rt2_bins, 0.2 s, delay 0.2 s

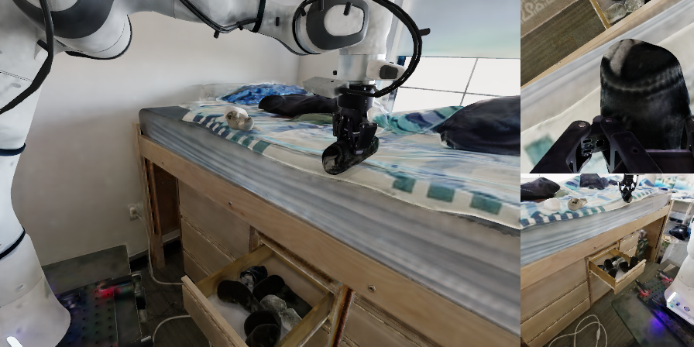R 680 -153 -11, 6 -2 -100, 32 95 0, 49. Camera 201 -520 176, 50 77 -40, 85 -52 6

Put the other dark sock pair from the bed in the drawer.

0 128 128 147 127 119 128 230
